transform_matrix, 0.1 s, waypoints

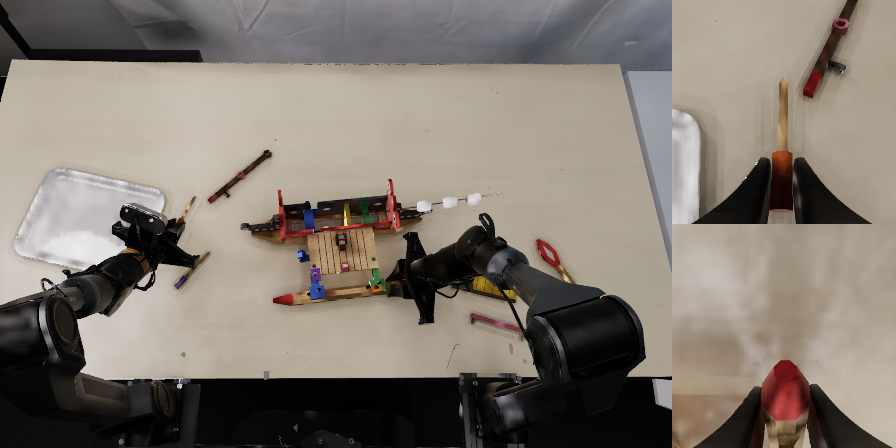R 212 -127 35, -6 49 -87, -99 -12 0, 22. L 327 291 46, 72 -26 -64, -38 -92 -5, 10. Camera 7 2 933, 34 -2 -94, 0 -100 2
right matrix: 0.099 -0.993 -0.060 0.212 -0.863 -0.116 0.491 -0.127 -0.495 0.003 -0.869 0.035; gripper: 0.022
left matrix: 0.581 -0.382 0.719 0.327 -0.281 -0.923 -0.264 0.291 0.764 -0.048 -0.643 0.046; gripper: 0.010

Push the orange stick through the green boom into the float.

right matrix: 0.101 -0.994 -0.053 0.212 -0.862 -0.114 0.495 -0.127 -0.498 -0.004 -0.867 0.035; gripper: 0.000
left matrix: 0.523 -0.453 0.722 0.342 -0.407 -0.877 -0.255 0.282 0.749 -0.160 -0.643 0.059; gripper: 0.000
